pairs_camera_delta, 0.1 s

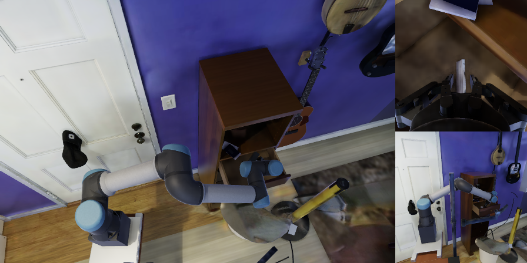R 305 207 1500, -23 11 97, 60 -77 24, 40. Camera 1325, 0 -51 -86

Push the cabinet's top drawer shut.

position x=+3 y=-6 z=-21 rotation rx=+0.0 ry=+0.2 rz=+0.0 grip=-1
